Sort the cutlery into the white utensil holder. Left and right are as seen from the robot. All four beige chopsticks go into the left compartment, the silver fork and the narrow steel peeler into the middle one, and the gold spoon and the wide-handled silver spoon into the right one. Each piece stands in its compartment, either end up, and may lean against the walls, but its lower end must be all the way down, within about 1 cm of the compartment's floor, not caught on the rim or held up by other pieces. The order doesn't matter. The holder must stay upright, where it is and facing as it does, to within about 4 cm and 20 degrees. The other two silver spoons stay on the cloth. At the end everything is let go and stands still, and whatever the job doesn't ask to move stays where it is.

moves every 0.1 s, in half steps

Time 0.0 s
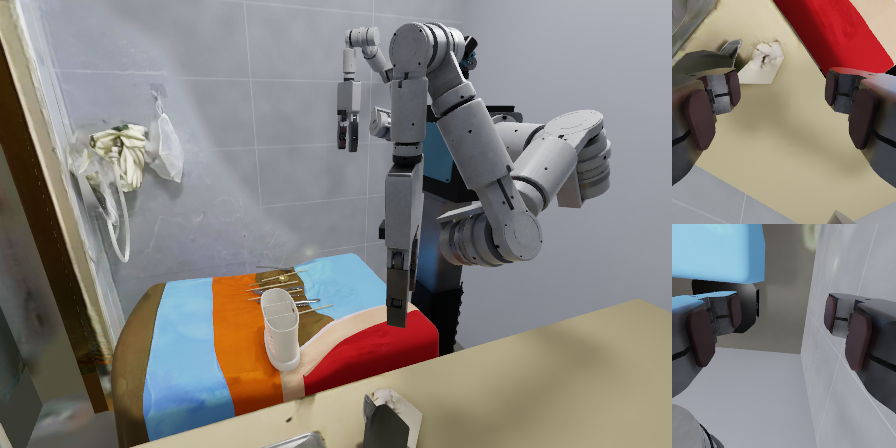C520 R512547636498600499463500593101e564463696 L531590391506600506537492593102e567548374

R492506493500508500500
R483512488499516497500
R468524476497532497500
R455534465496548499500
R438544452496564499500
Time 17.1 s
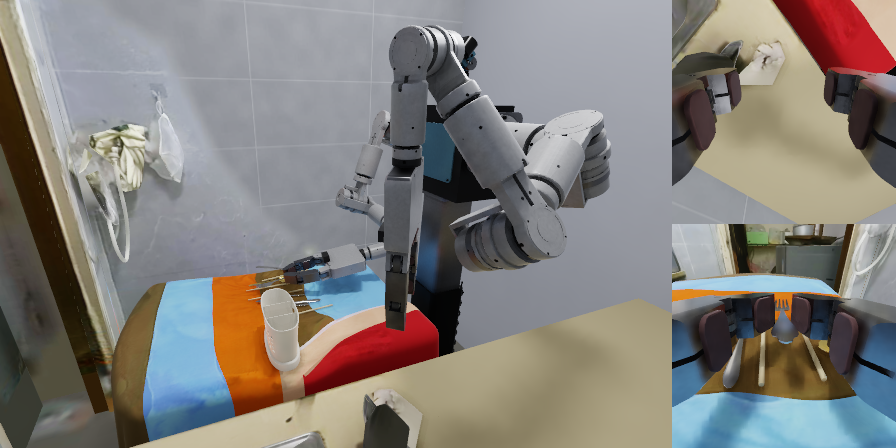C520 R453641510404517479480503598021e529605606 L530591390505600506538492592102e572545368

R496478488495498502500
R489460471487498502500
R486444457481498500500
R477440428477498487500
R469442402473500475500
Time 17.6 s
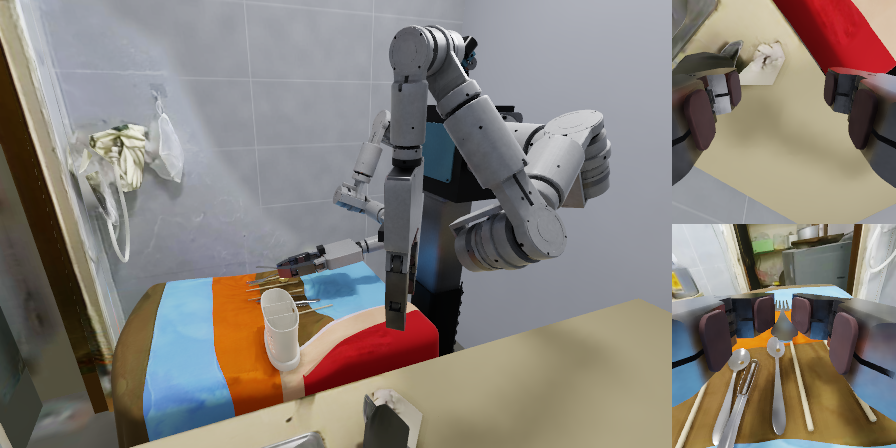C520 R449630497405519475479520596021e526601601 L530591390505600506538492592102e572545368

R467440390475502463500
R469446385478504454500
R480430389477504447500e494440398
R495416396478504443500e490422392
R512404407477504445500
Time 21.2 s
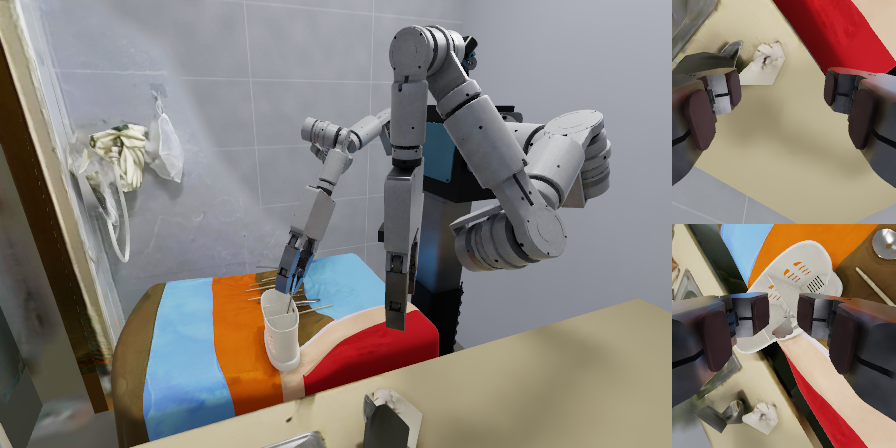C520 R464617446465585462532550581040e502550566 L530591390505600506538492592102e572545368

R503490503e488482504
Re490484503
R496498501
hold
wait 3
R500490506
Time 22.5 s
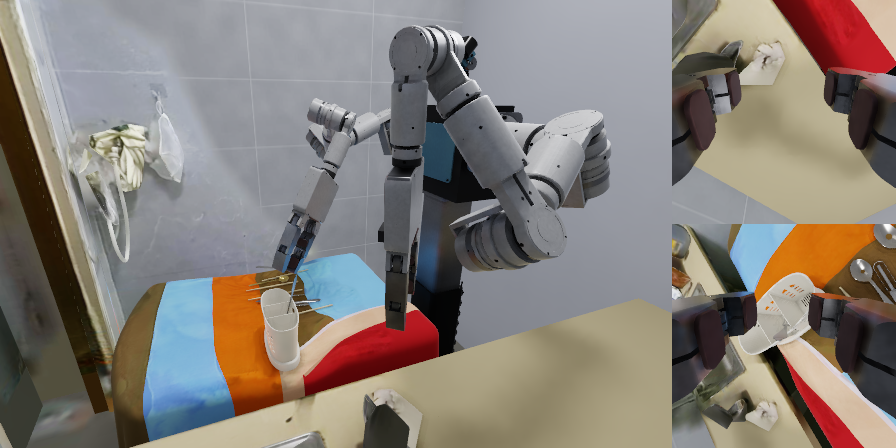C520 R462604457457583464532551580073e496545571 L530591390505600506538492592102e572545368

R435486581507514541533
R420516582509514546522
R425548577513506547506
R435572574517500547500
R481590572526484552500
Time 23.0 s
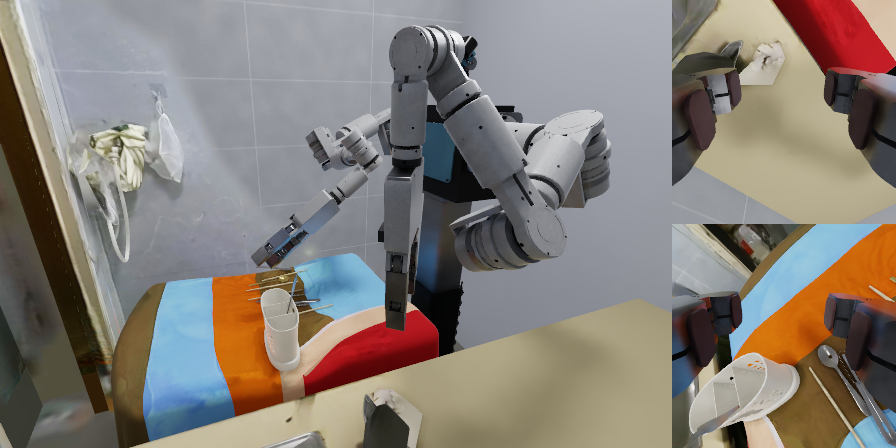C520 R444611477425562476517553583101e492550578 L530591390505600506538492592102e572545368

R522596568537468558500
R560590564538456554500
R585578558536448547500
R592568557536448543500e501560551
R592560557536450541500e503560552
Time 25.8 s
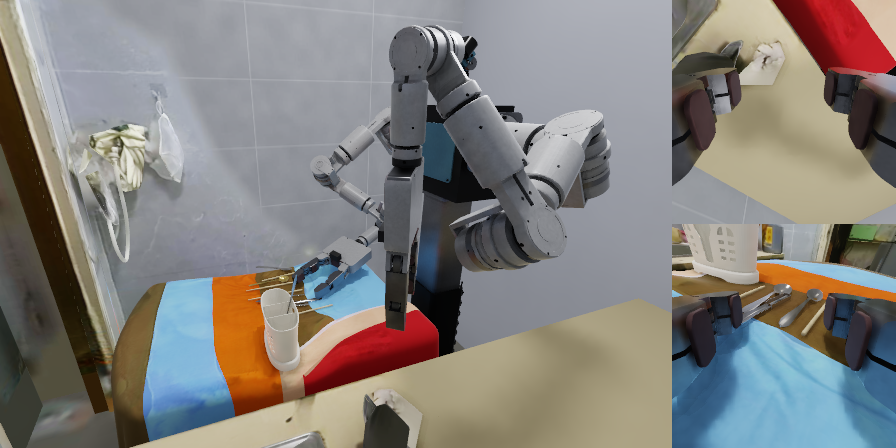C520 R472648504433523429427495568101e488572611 L530591390505600506538492592102e572545368

R492500527500478500500
R488500528502478501500
R485500529501480503500
R483500530501480503500
R483502530502480501500
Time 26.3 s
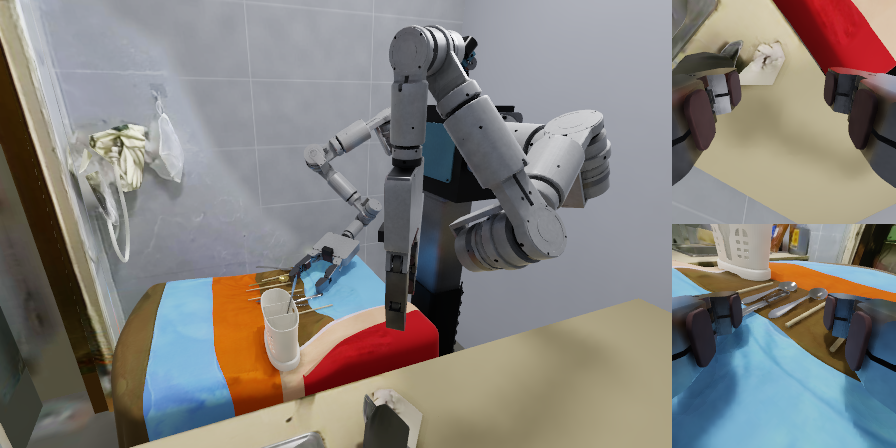C520 R471648510449524417414495551101e480561621 L530591390505600506538492592102e572545368

R484486522499490502500
R490474511
R508478490489526502500
R527486473479548505500
R556506456481544500500
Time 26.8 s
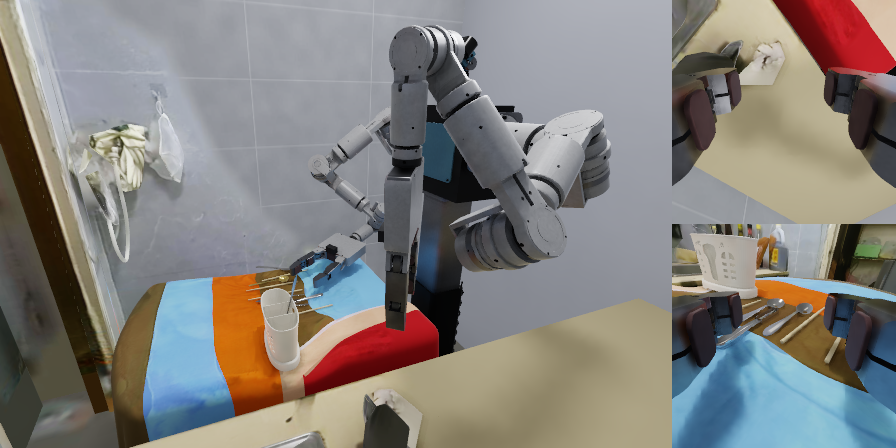C520 R471643509433513427426497567101e488573618 L530591390505600506538492592102e572545368

R566514447484538498500
R550512456488526498500
R535512474492514497500e570554476
R515504488496506501500e535528498
R504506499
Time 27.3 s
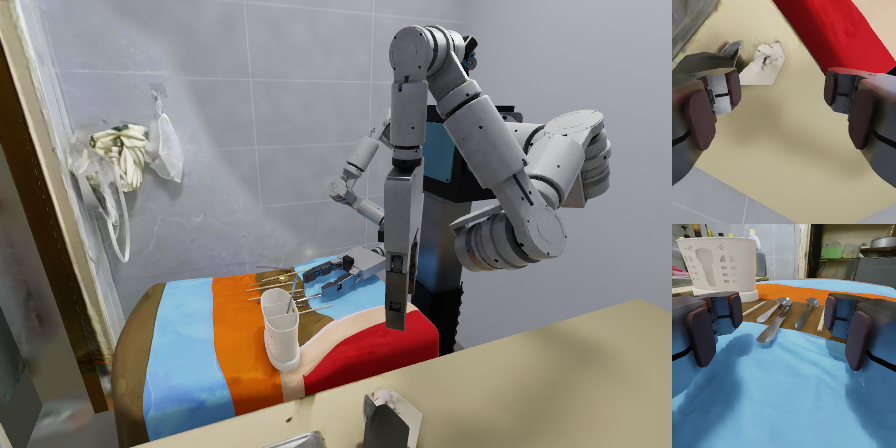C520 R480646502421509439439503579101e508593607 L530591390505600506538492592102e572545368

hold
hold
hold
R494498504505502498500
R488496510510502495500
R478490520515504493500
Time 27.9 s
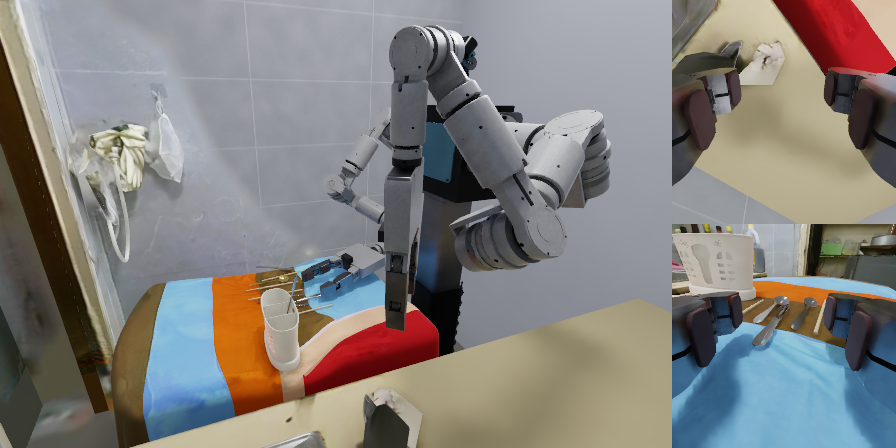C520 R478645503421514441440500580101e505590607 L530591390505600506538492592102e572545368

R468490529522506491500
R473490522515504493500
R480490514508504494500
R489496507505502498500
R496498501
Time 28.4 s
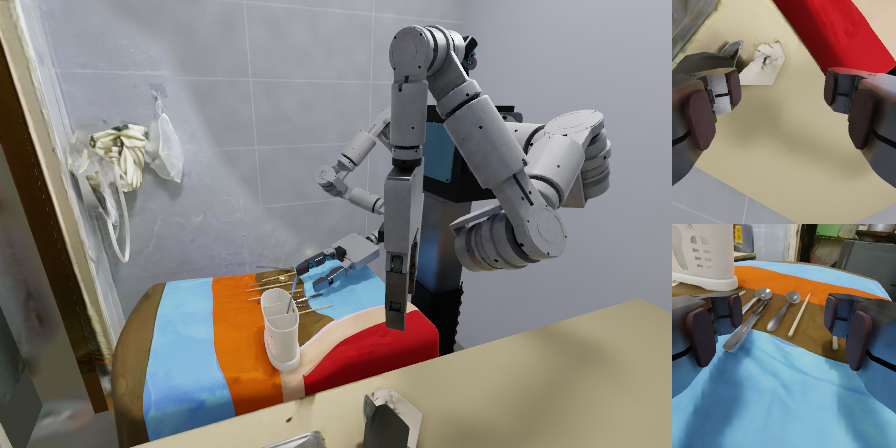C520 R473643508420524445443494582101e498584608 L530591390505600506538492592102e572545368

hold
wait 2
R499510502
R499520502
R499518502
R501516503
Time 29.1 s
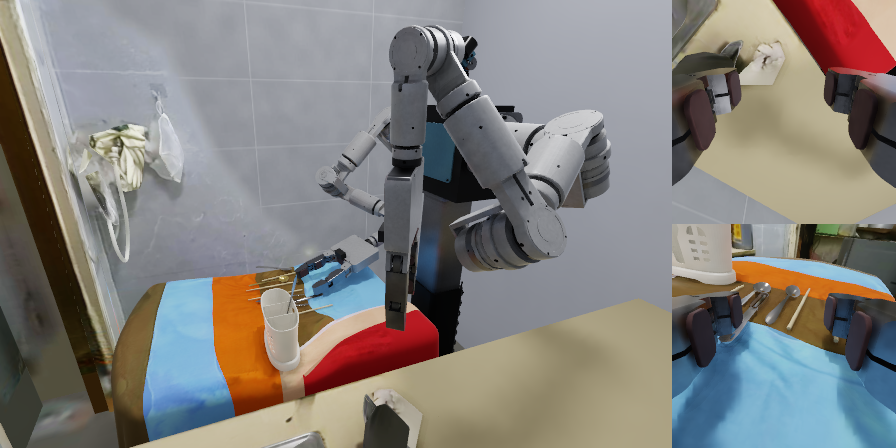C520 R473647508420525446443494582101e498585609 L530591390505600506538492592102e572545368

R502514501
R500512500
R502508505500494500500
R507502511500488500500
R503500522502484501500
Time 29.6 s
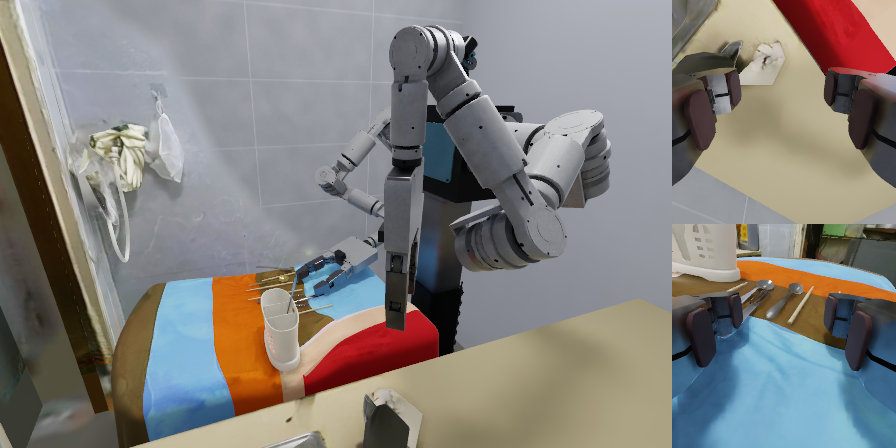C520 R474648510423524441438495578101e496583612 L530591390505600506538492592102e572545368

R499500527502482501500
R494502530501484503500e461460533
R491502531501484503500e465460528
R492500529502486501500
R487500529502488501500
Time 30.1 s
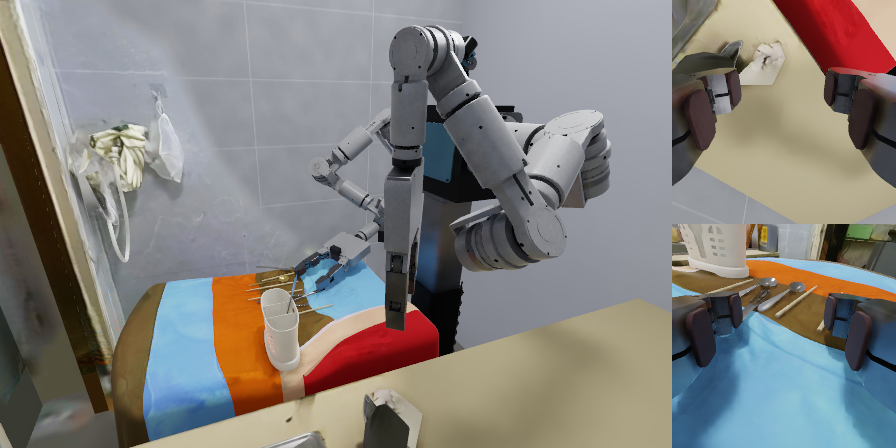C520 R472648516433524430427495568101e488575621 L530591390505600506538492592102e572545368

R488490521499492502500
R490480516499496502500
R512478485488504504500
R529478461476514506500
R546496449480512503500
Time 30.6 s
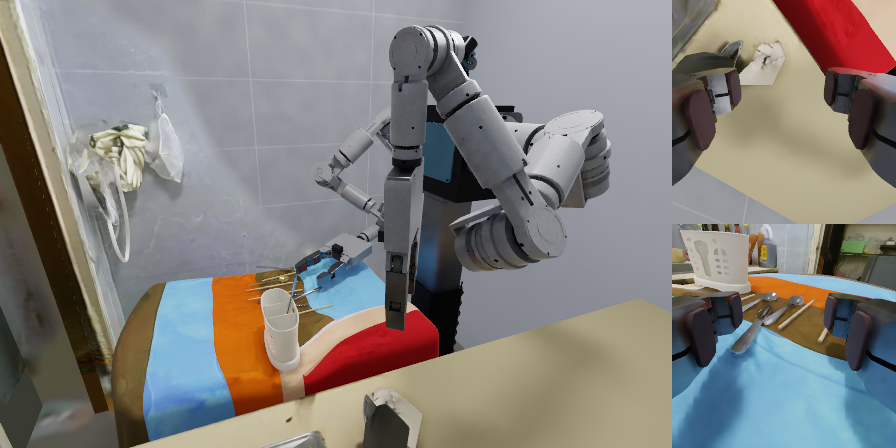C520 R475644514430514430429498571101e491579620 L530591390505600506538492592102e572545368

R548508443487508502500
R535510457491506501500
R522510474496504501500
R513506488
R506500496
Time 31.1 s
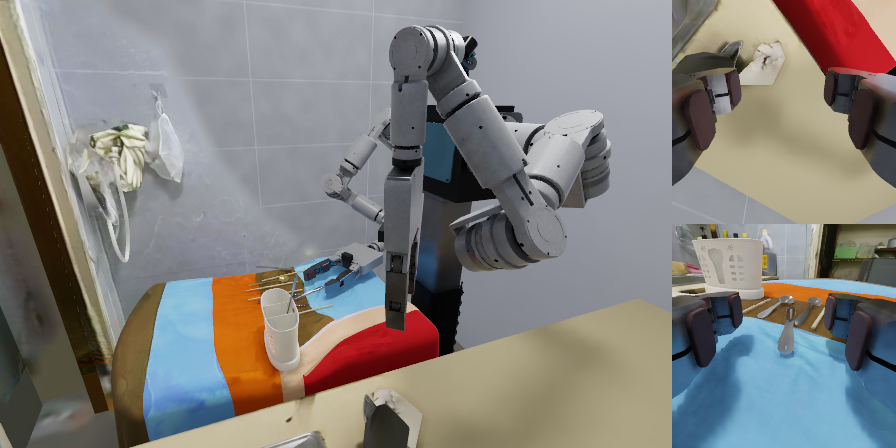C520 R481646506427510432432502573101e502589613 L530591390505600506538492592102e572545368

R500500500
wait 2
R500502500500500500460
R500504500500500500460
R495508502498500499486
R490512503498502499491
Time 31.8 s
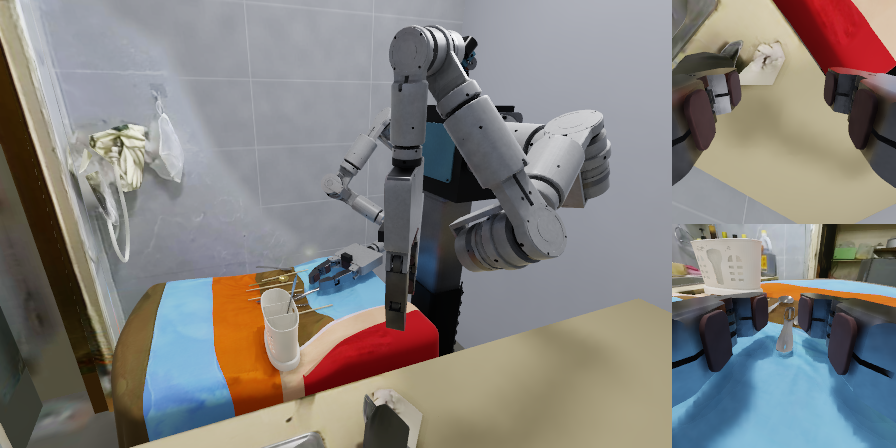C520 R481647506427509433433503574047e502590613 L530591390505600506538492592102e572545368

R495514502499502502506
R499516502
R500516500
R500516500
R500512500
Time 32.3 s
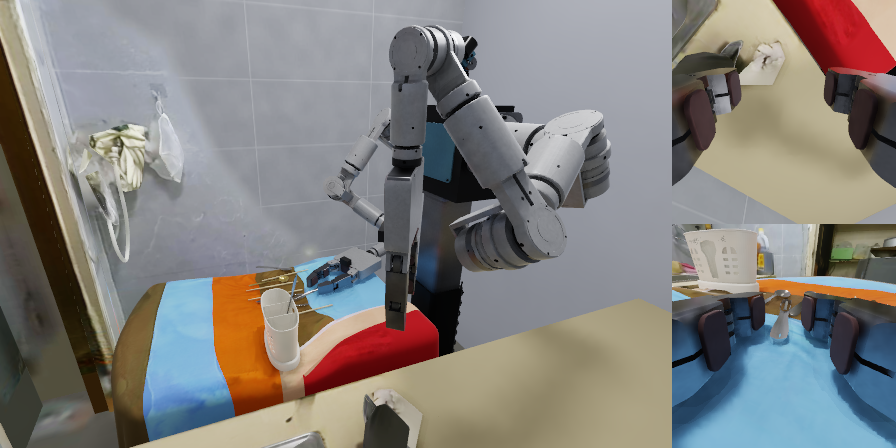C520 R479650507426508433433503574051e504592613 L530591390505600506538492592102e572545368

R500510500
R500506500
hold
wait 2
R500502500
R500506500
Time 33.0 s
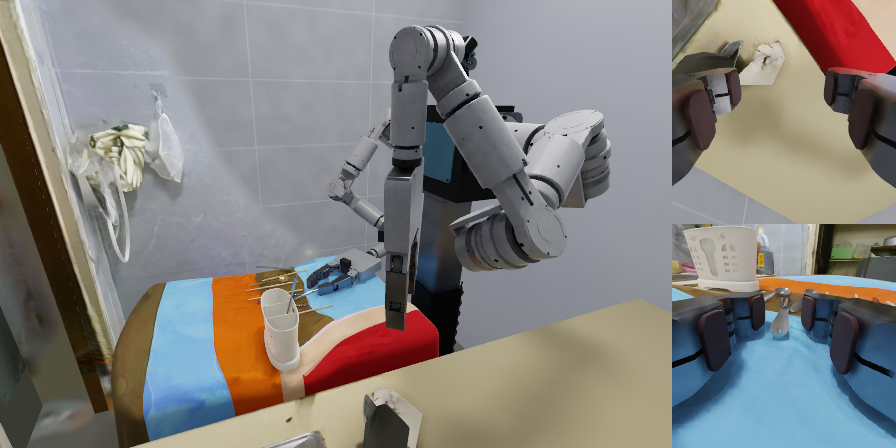C520 R479651507426508433433503574051e505592613 L530591390505600506538492592102e572545368

R500504500
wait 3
R500498500
R500496500
R500498500500500500469
R499498502500500500469
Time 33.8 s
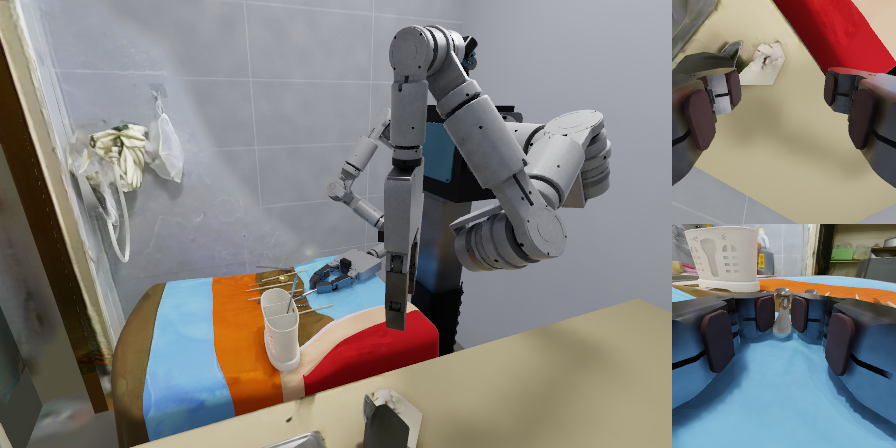C520 R480651506426508433433503574019e505593613 L530591390505600506538492592102e572545368

R500500500
R500500500500500500505
hold
hold
hold
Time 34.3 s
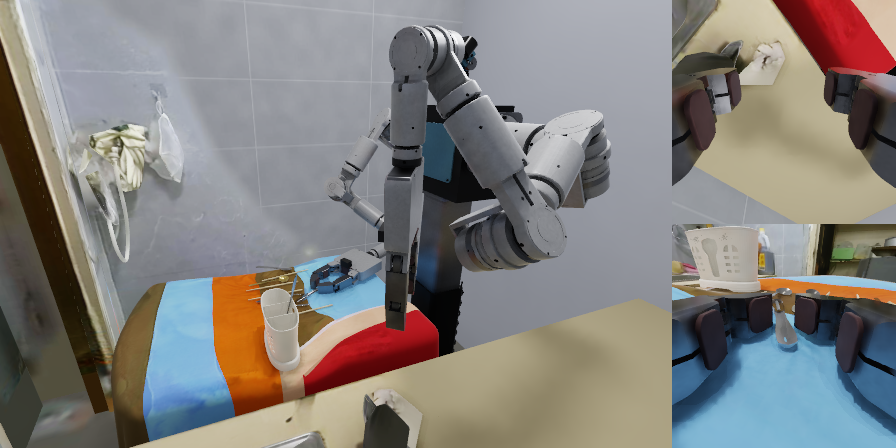C520 R480651506426508433433503574020e505593613 L530591390505600506538492592102e572545368

hold
hold
hold
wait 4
R500492500
R500482500
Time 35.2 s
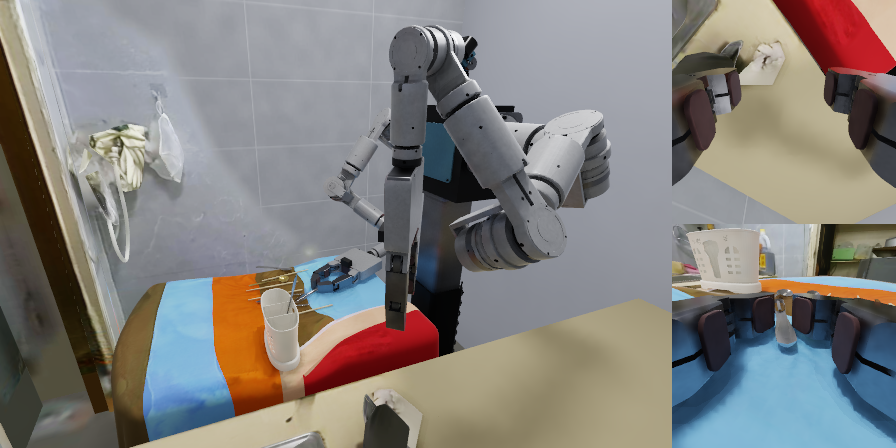C520 R480650506426508433433503574020e505592613 L530591390505600506538492592102e572545368

R498468499
R498456499
R500462500
R500472500
R498486499
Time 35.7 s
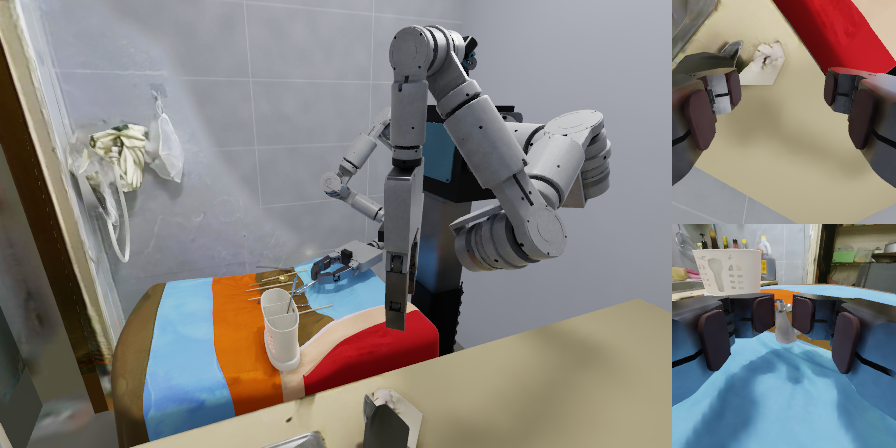C520 R481642506427508433433503574020e501588613 L530591390505600506538492592102e572545368

R498496499
hold
hold
R491494497497504497500
R483486494494506494500
R465472485485512488500
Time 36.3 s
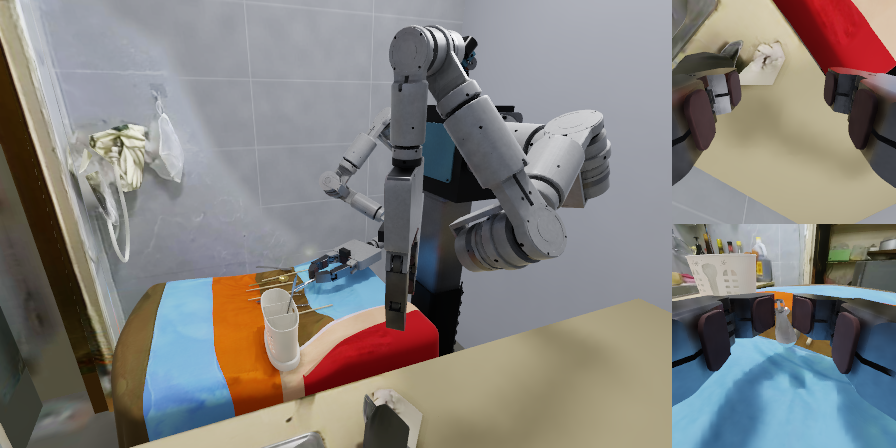C520 R477639505424508435436508576020e500588611 L530591390505600506538492592102e572545368

R447462477478518484500
R431452456472524473500
R418444443464530464500
R416442432462532459500
R414446425462532452500e509490457
